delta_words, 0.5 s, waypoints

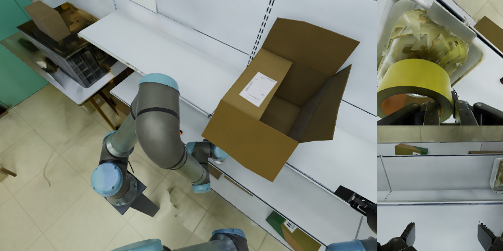R 443 536 67, 29 88 38, -78 -1 62, 87. L 146 1024 484, 0 83 56, -100 -1 1, 19. Camera 1172, 0 87 49, 100 0 0

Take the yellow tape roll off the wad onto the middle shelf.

L left 28 up 55 near 38 tipaway 0 close 19
